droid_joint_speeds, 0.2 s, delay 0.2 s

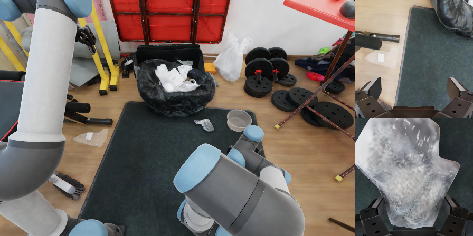R joints -219 -92 137 -134 -90 15, 361 -372 72, -2 1 -100, -81 -58 1, 69. L joints -187 -79 42 -63 -90 -12, 548 315 603, 17 -2 -98, 7 -100 3, 85. Camera -55 -60 953, 64 1 -77, 2 -100 1

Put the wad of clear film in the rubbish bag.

[0.36, 0.11, -0.58, 0.47, 0.00, 0.36, 0.36, 0.00, 0.00, 0.00, 0.00, 0.00, 0.00, 0.00]
